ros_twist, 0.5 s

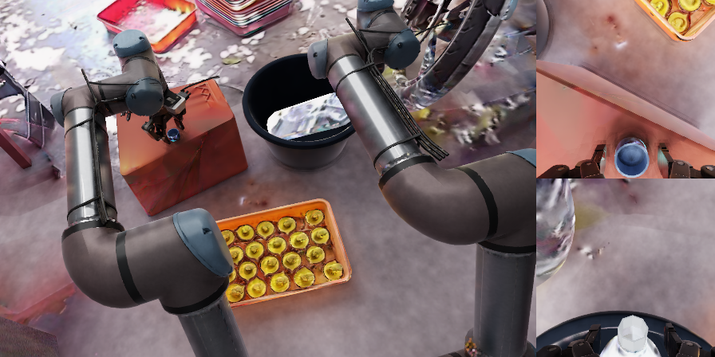R 710 -348 254, -3 -4 -100, -84 55 0, 66. L 748 202 248, 1 0 -100, -70 71 0, 55. Camera -6 0 1062, 55 -3 -84, -20 -98 -9

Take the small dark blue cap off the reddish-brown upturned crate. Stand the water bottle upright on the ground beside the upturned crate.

right_twist: {linear: {x: 0.000, y: 0.000, z: 0.000}, angular: {x: 0.00, y: 0.00, z: 0.00}}
right_gripper: {position: 0.000}
left_twist: {linear: {x: 0.000, y: 0.000, z: 0.001}, angular: {x: 0.00, y: 0.00, z: 0.00}}
left_gripper: {position: 0.000}
